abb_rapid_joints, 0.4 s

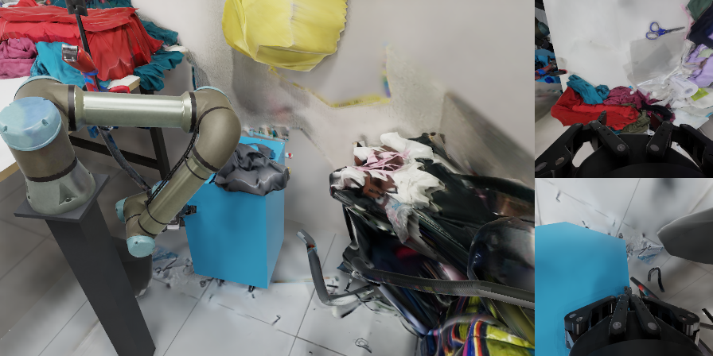R joints 26 14 120 -234 -60 -70, 365 -397 -423, 52 10 -85, -18 98 1, 0. L joints 72 -126 111 -103 -83 -14, 374 323 426, 48 -2 -88, 3 100 -1, 87. Camera -635 -864 652, 75 11 -65, 13 -99 -1
T_ROB_R: MoveAbsJ [26.3,13.8,120.2,-234.2,-60.0,-70.1], vmax, fine, tool0;
T_ROB_R: g_MoveTo 0.1;
T_ROB_L: MoveAbsJ [72.1,-126.5,111.1,-103.1,-83.1,-14.1], vmax, fine, tool0;
T_ROB_L: g_MoveTo 87.3;

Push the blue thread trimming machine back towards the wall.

T_ROB_R: MoveAbsJ [28.7,13.0,120.1,-236.0,-60.9,-65.8], vmax, fine, tool0;
T_ROB_R: g_MoveTo 0.0;
T_ROB_L: g_MoveTo 87.4;
